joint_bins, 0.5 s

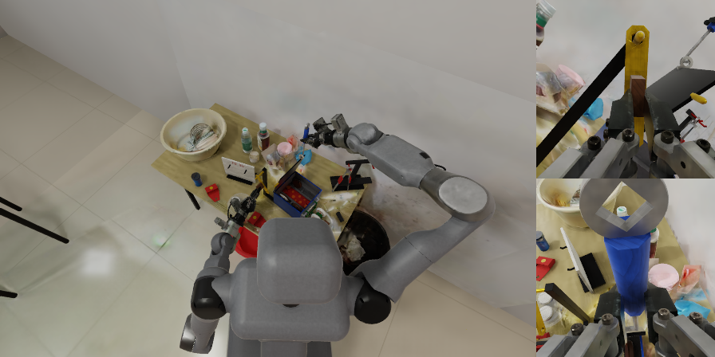R joints -101 -51 64 93 114 -20 -19, 623 -77 397, 49 58 -65, 76 -65 0, 18. L joints 79 -74 -26 -106 -54 2 29, 487 113 203, 83 -51 21, -51 -58 63, 10. Camera -101 48 1292, 51 2 -86, 2 -100 -1

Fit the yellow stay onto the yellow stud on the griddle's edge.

128 128 128 128 128 128 128 9 140 123 130 100 68 159 81 12
